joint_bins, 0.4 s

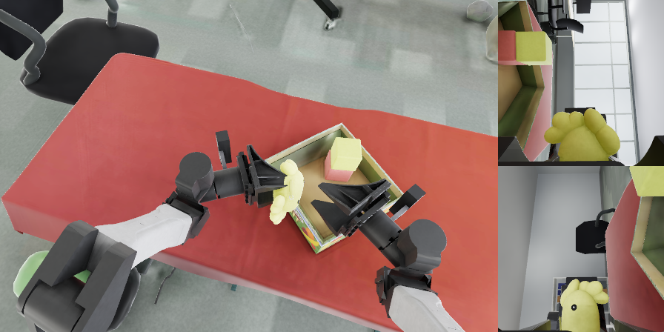R joints 4 112 57 55 -49 90, 449 -61 194, 60 80 0, -1 0 -100, 74. L joints -11 117 64 54 49 -91, 448 2 196, 49 -87 1, 0 1 100, 43. Camera 151 2 770, 49 14 -86, 28 -96 0

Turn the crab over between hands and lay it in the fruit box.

141 126 126 129 129 128 255 128 128 128 128 128 128 0
